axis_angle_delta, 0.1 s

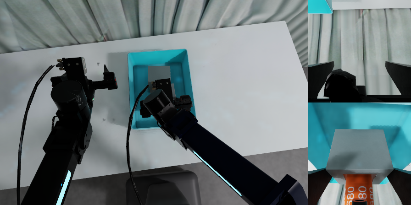R 431 -8 150, 56 1 -83, -3 100 -1, 90. L 510 216 294, 90 0 -43, 0 100 0, 96. Camera 245 42 827, 26 -2 -96, -9 -100 0

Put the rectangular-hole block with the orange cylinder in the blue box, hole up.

right position: 0.7 0.5 -1.2; rotation: 0.21 -0.71 -0.67 3.8; gripper: 5.0
left position: 0.0 0.0 0.0; gripper: 9.7
